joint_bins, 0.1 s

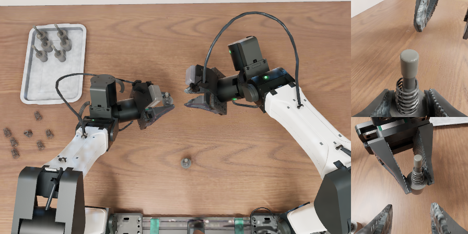R joints 23 97 73 -35 -48 -49, 314 18 193, 3 81 -58, 100 -6 -3, 36. L joints -5 88 37 13 59 33, 323 78 145, 33 -89 -32, -94 -35 0, 26. Camera 28 39 888, 32 2 -95, 0 -100 -2

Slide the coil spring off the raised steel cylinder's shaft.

128 128 128 128 128 128 95 128 128 128 128 128 128 0
